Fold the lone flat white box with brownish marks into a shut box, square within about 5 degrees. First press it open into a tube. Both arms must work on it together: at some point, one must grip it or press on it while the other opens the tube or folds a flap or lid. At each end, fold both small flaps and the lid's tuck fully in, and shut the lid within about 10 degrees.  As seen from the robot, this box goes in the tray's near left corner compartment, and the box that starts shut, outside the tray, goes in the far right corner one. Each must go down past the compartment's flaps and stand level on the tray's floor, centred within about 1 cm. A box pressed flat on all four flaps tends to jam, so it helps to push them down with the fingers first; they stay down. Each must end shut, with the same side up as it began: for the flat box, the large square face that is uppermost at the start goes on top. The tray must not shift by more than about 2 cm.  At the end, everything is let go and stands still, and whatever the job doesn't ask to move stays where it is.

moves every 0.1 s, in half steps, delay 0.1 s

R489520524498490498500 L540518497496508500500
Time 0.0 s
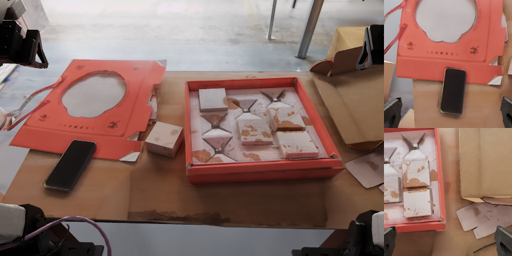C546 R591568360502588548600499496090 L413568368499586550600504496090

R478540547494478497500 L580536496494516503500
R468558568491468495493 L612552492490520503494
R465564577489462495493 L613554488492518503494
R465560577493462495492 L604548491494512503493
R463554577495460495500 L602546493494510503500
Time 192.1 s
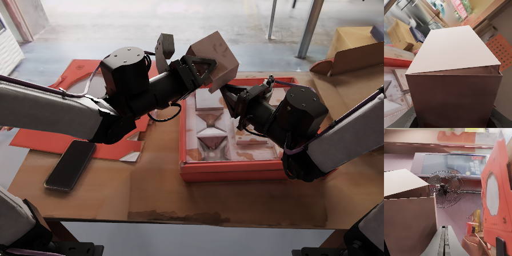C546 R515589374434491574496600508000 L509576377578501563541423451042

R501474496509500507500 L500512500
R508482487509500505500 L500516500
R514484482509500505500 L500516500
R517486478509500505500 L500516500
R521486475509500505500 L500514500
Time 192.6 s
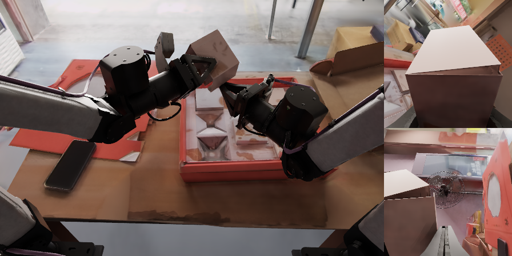C546 R515590373434491574496600508000 L509576377578501563541423451043

R521482475509498505500 L500510500
R521480475509498507500 L500506500
R521480477509498507500 L500506500
R518480480509498507500 L500506500
R514480484509498505500 L502506500
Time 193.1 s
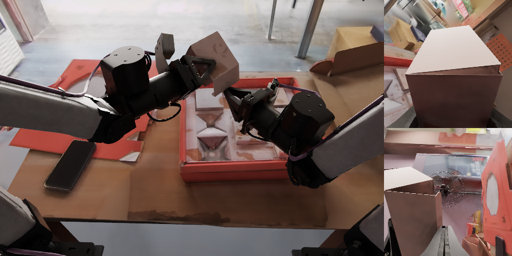C546 R518590371434490575495600509000 L508577377578502563541423451043

R510480485509498505500 L502506500
R508480487509498505500 L502504500
R508480487507498505500 L500504498
R509478489509498505500
R507478489509498505500
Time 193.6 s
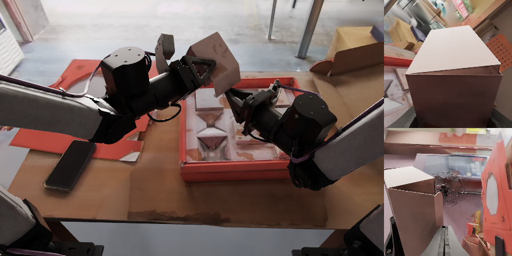C546 R519590370434490575495599509000 L508577377578502563541423451043

R503480494507498505500 L502504500
R501484496506498503500 L502506500
R500486498 L500508500
R500488498 L502510500
R500490498 L502510498
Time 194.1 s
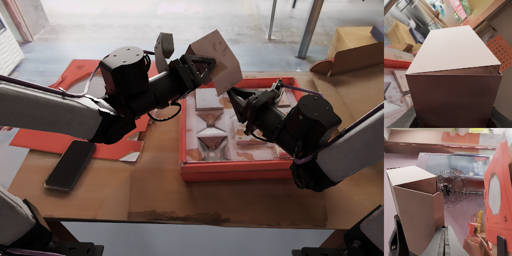C546 R519589369434488574494599511000 L508576377578500563541423450043

R500490500 L502510498
R500490500 L502510498
R500492500 L502510498
R500492500 L502508498
R500492500 L502508498
R500492500 L502508498
R500492500 L502508500
R500492500 L500508500
R500492500 L500508500
R500492500 L500508500
R500492500 L500508500
R497494504 L498500502
R493494509 L498494502
R490496513 L497484504
R486498518 L495476507
R488502516 L493474507
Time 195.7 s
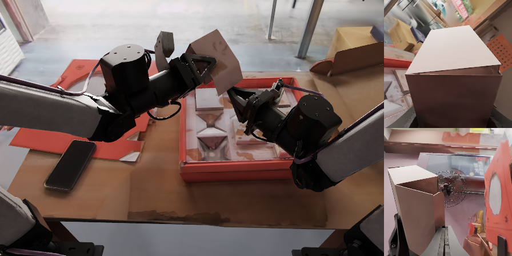C546 R519589370434488574494599511000 L508576378577503564542423452043

R491504511 L494470503
R503510496 L498470498505502495500
R516514484 L500468498507502493500
R530500468500500502500 L501472496494502481500
R541482455 L503474494478502466500
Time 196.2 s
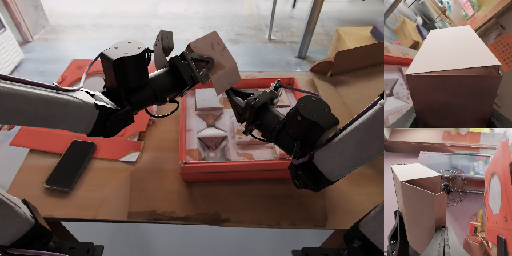C546 R520591368433488574494599511000 L507578378576509564546422457043

R537456457500500504500 L503470494468500452500
R524460469492498501500 L507476491461502444500
R503518496470496490500 L509460493464500440500
R483572526451496478500 L513432494472500433500
R471606546442496473500 L512410497491500441500
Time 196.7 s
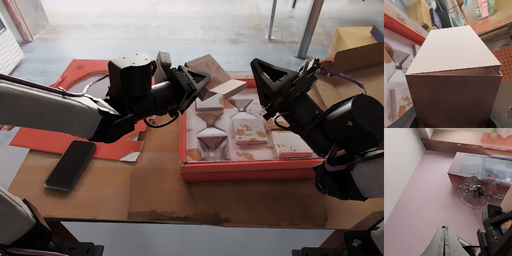C546 R527562358438460567479591535000 L506590378575520563535407487042

R470620550442498471500 L512402499504500451500
R475624543446498472500 L510396501515500458500
R478620537450498474500 L512392501521502461500
R482614534453498478500 L510392501524502465500
R482610532455498477500 L510392501526502467500
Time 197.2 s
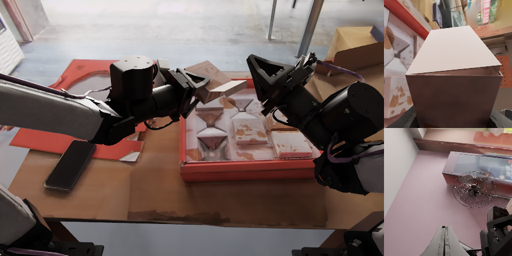C546 R526564360436466569482594530000 L506590377575520563528404497043

R484608532455498477500 L510396501526502469500
R484608532457500477500 L508402501527502471500
R483602528459500479500 L506410501525500475500
R487590524464500482500 L504420501522500479500
R492572517470500486500 L502434502518500484500
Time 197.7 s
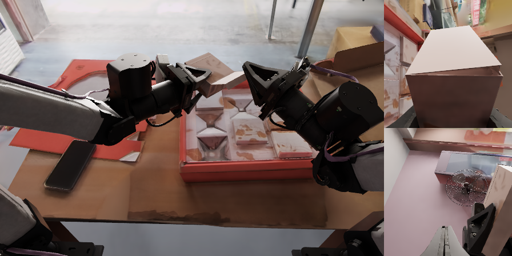C546 R525570362434475571485597521000 L508584377577511563520402492043

R496558513476502487500 L498448502514500486500
R495546509481500490500 L498470502509500491500
R497538506485500492500 L498490502
R499526504491500493500
R500516502494500497500 L500506500
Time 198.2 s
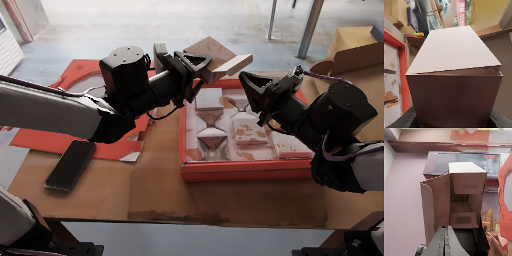C546 R524576363433484573490599512000 L508577377577501563514402485043

R500510502 L500508500
L500510500
L500508502
L500508500
L500508500
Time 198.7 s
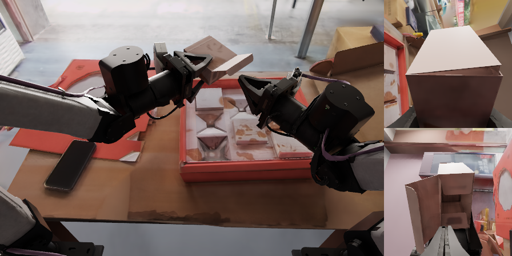C546 R524578364433486573491599510000 L508577377578501563513402485043

L500508500
L500508500
R500496498 L500508500
R500496498 L500508500
R500496498 L500508500
R500496498 L500508500
L500506500
L500506500
L500504500
hold
L500504502
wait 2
R511488489
R521476477
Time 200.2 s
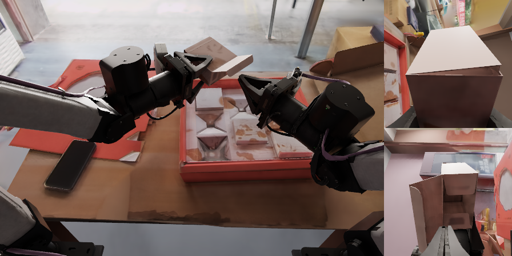C546 R524577363433485573490599511000 L508577377578502563514402485043

R521454475
R516450482496500497500
R497462504489500493500
R484466520487500492500
R467488540487500492500
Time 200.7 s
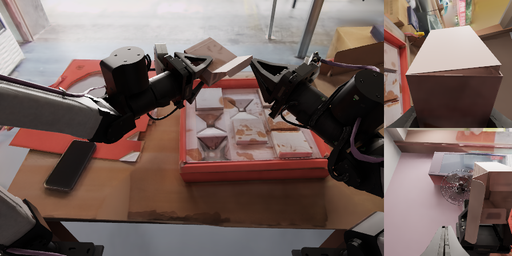C546 R527563360434480573488598516000 L508577377578502563514402486043

R454504554489500493500
R457526546491500495500
R471530530
R495522509506504501500
R506522497510504503500
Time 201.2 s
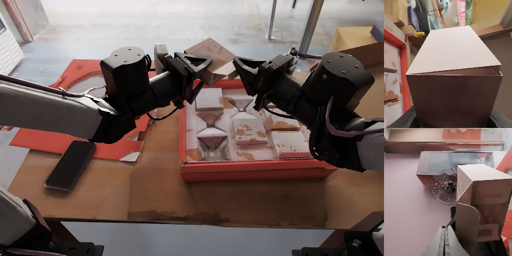C546 R521569367433488573491599508000 L508578377578502563514402486043

R505530493506502501500
R505524495
R502518500506502501500
R500520502506502501500
R497528506
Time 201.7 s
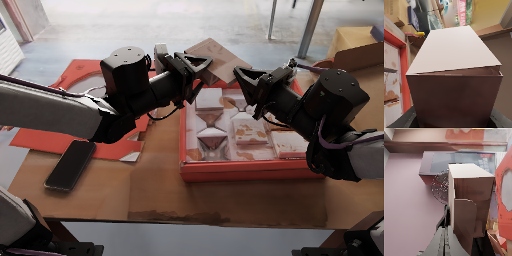C546 R521575366433487573491599509000 L508578377578502563514402486043

R495526509
R491516511
R490512513
R491504509
R491502509
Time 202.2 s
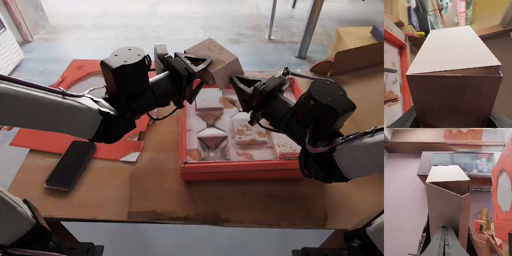C546 R520581369433488573491599509000 L508578377578502563514402486043

R489498509
R489498509
R487496512
R488490514
R488488516
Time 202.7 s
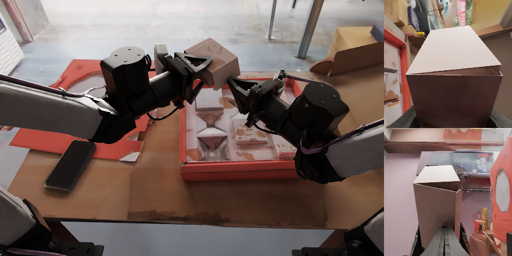C546 R519583369432488573491599509000 L508578377578502563514402486043

R488486516
R489486511
R491486509
R493488507
R493488507
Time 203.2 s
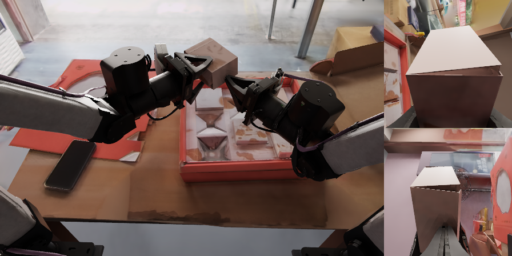C546 R518582370433487573491599509000 L508578377578502563514402486043

R493488507
R493488507
R495490507
R499496504
hold
hold
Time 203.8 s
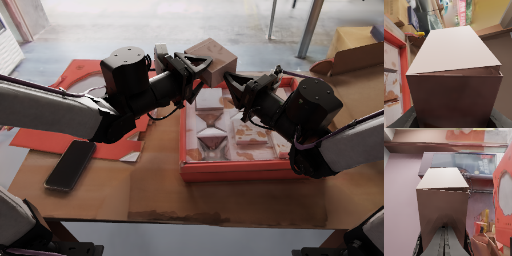C546 R517581371433486573491599511000 L508578377578502563514402486043

hold
hold
R498502502
R497502504
R495502505
R495498505
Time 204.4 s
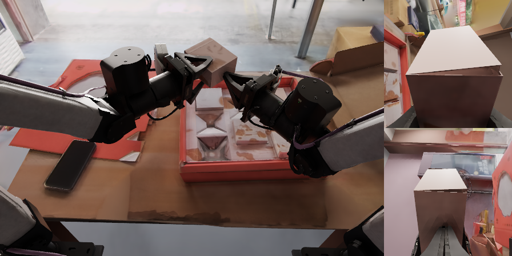C546 R517581372433486573491599511000 L508578377578502563514402486043

R496496502
R498496502
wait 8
R500500498
R502500498
hold
R501502496
R503502496
R503502496
R505502493
R507502491
R510504487
R516506482
R516506482
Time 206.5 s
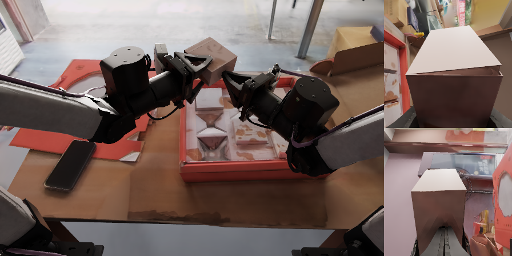C546 R516581372433486573491599511000 L508577377578502563514402485043

R514506484
R511506489
R511506491
R511506491
R511506491
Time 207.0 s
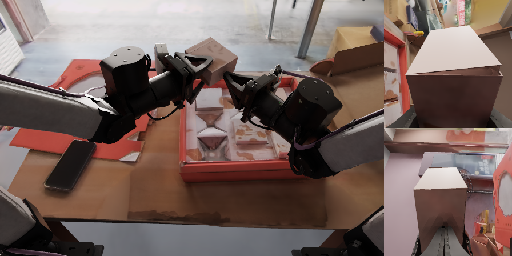C546 R517581371433485573491599511000 L508577377578502562514402485043

R507506491
R503502496
hold
hold
hold
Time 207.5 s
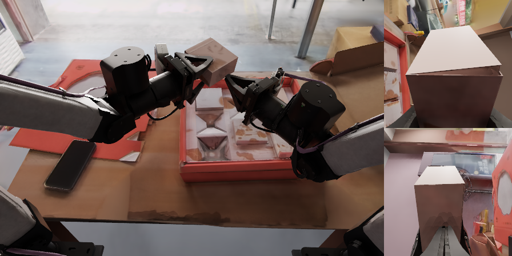C546 R518581370433486573491599511000 L508577377578502562514402486043

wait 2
R518506480498500500515
R537512459498500500515
R539492455495502495539
R528470466491504489530
R505472489479508478523 L500504500518498514500
R489500511466512466508 L500508498534498528500
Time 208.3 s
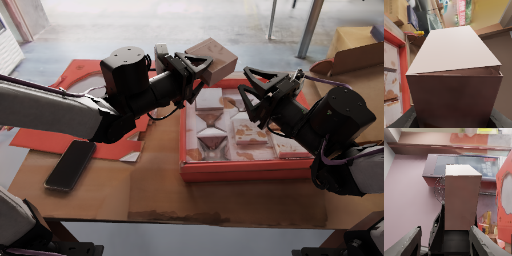C546 R526573361435482574490598515047 L508577377578502563515402485043

R477530527454516455512 L502512498547498541500
R480550531449520450509 L500516498556498546500
R485552526451524448513 L501520496558500549500
R491542523455524449508 L503522494561500551500
R495536521457526449512 L503524490563502551500
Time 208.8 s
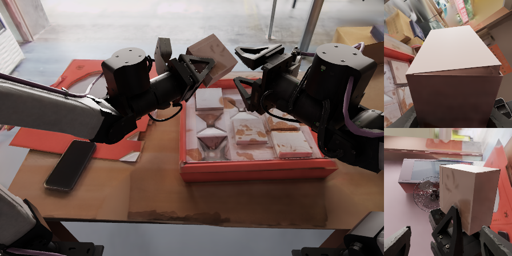C546 R520569365440511579510599495067 L508578378577502564537417458043

R498536520457526449508 L503526490563500553500
R500534516459526449512 L501524492545500539500
R504530514461524448509 L499516492529500525500
R505526511462524450513 L497512492516500514500
R507524509462526450508 L497514492509500509500
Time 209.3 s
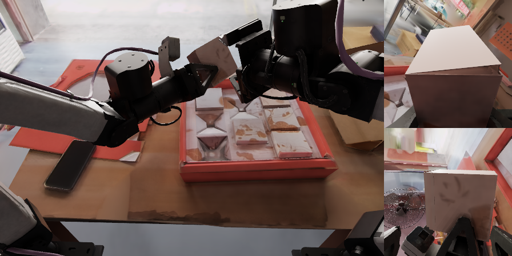C546 R516568369455540580532591473086 L509579377577502564552440440043

R512526503469520461500 L497514492505502505500
R520532496478516472500 L497516492
R525534491485512480500 L499512494
R517524494490508487500 L500504496
R510514497495506491500
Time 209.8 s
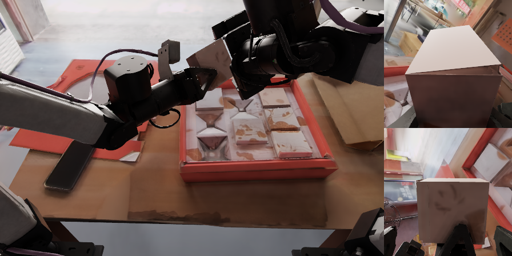C546 R517570369467554577542582461089 L509581377577502564553442438043

R506510499495504493500
R502506500497504494500
hold
hold
R500496502
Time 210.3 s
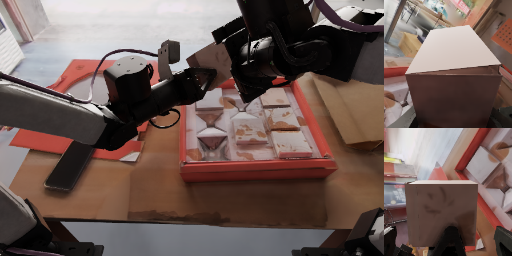C546 R518571369471557577544580458089 L509581376577502564553442438043

R500496502
hold
hold
hold
R493498507493500493500
R486498514486500486500
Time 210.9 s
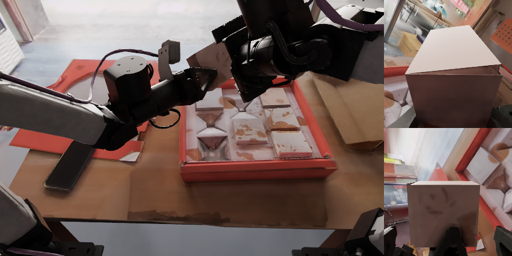C546 R518571369471557577544579458089 L509581376577502564553442438043

R480498517479500480500
R483506512475500475500
R491522507479500478500
R495534505484500484500
R500540502489500489500
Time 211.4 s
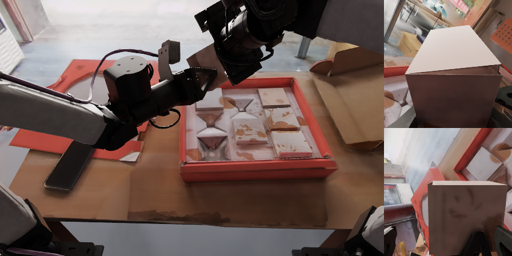C546 R512569374477566571551571451089 L509581376577502564553442438043

R497532506493500493500
R497520504
R499514504
R504512500
R506516497
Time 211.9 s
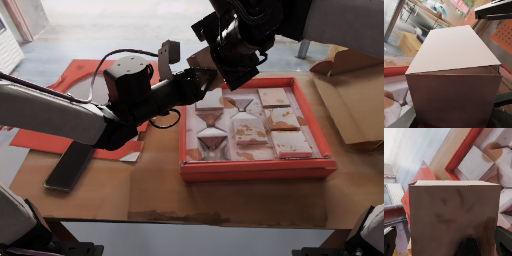C546 R512573375479569569553568449089 L509581376577502564553442438043

R507520495
R509524493
R509516495505500505500
R508508497509500511500
R504500500514500514500
R500494504516498516500
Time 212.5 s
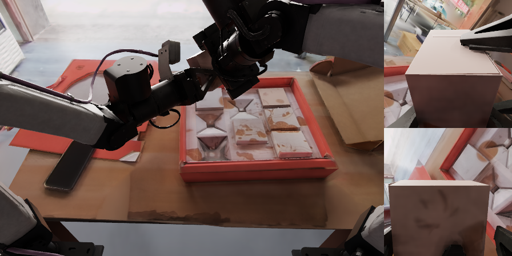C546 R513577374478568570553569450089 L509581376577502563553442438043

R499496504516498516500
R499494506516498514500
R499494506516498514500
R499494506516498512500
R500492504514498512500
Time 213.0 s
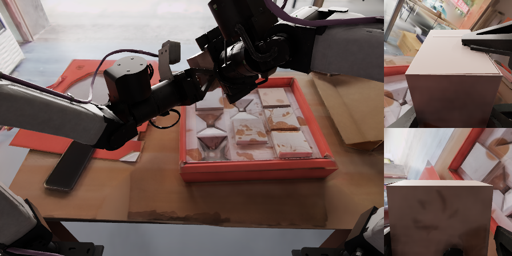C546 R512578374473561575547576455089 L509581376577502563553442438043

R500490504513498510500
R500488504511498507500
R502488504509498505500
R504490501506498503500
R506494499
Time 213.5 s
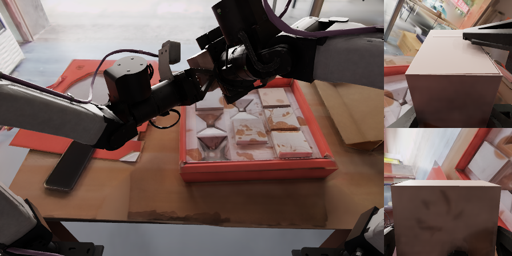C546 R511578375471557577544579458089 L509581376577502563553442438043

R508496499
R508496499
R506496497
R500498498
hold
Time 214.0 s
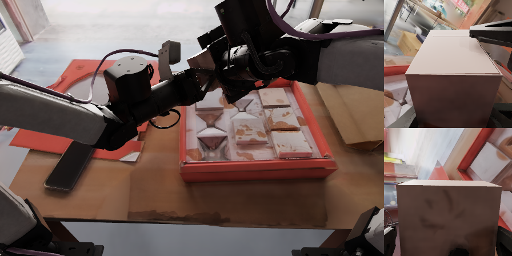C546 R512577375470555578544580460089 L509581376577502563553442438043

hold
hold
hold
R500502500498498500495
R500502500498498500495
R500500500500498500490
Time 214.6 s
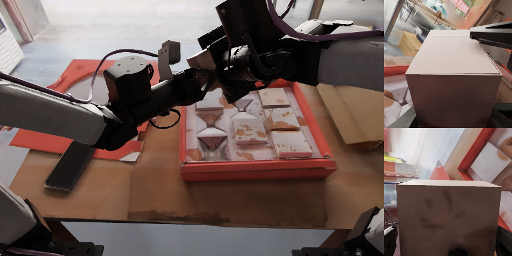C546 R512577375470555578544580460085 L509581376577502564553442438043

R498500498500500500490
R498498498500500500490
R500498500500500500490
R502498502500500500495
R500498500500500500495
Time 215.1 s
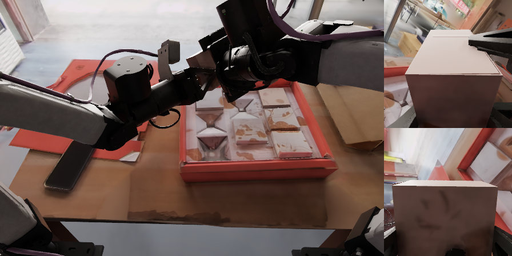C546 R512577375470555577544580460081 L509581376577502564553442438043

R500498500500500500495
R500498500500500500505
R500498500
hold
L502502500500500500533
L502502500500500500533
L502502500500500500520
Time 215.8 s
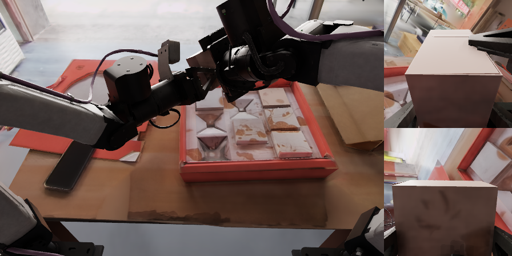C546 R512577375470555577544580460081 L509581376577502564553442438074

hold
hold
hold
L484500488
L469498474
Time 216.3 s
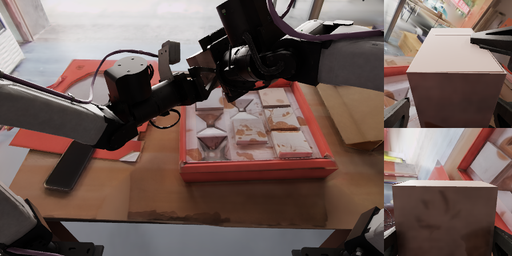C546 R512577375470555577544580460081 L509582376577503564553442438074

L446496456502500500511
L435476446505500495511
L433468444507500495506
L423472461505492495505
L413482479502486500505
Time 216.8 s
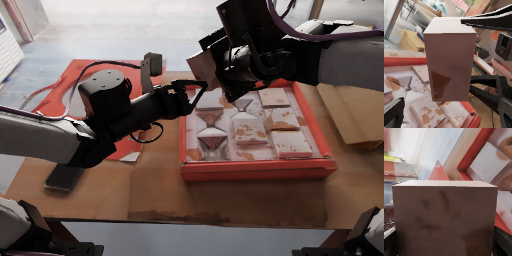C546 R512577375470556577545580460081 L498581366577502563553442438087

L418488492500482500500
R502510498497494492500 L416490504500478502500
R501518496494486485500 L415494514498472502500
R501526494493480479500 L410498521496468502500
R501532492491476473500 L406496524496466502500
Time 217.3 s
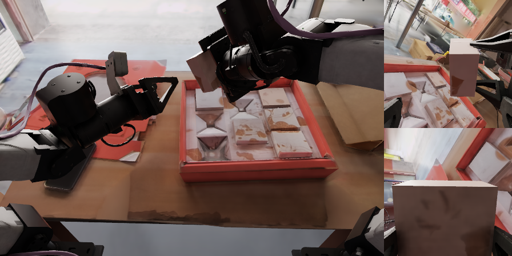C546 R512578375469558576549578461081 L482578366568500573560442444089

R499538490488474471500 L402496524496464502500
R497542490488472469500 L402498524496464502500
R497548490488472469500 L402500522496464502500
R499552488486472467500 L402504522496466502500
R499550488486472467500 L404506522496466502500
